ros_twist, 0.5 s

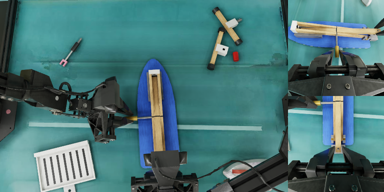R -150 -31 45, 51 3 -86, 6 -100 0, 15. L -10 55 32, -4 -75 -66, -99 -6 13, 12. Camera -164 5 799, 27 1 -96, 0 -100 -1

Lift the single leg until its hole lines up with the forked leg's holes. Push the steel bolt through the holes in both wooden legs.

right_twist: {linear: {x: -0.001, y: 0.001, z: 0.000}, angular: {x: 0.01, y: 0.01, z: 0.00}}
right_gripper: {position: 0.030}
left_twist: {linear: {x: 0.000, y: 0.000, z: 0.000}, angular: {x: 0.00, y: 0.00, z: 0.00}}
left_gripper: {position: 0.000}
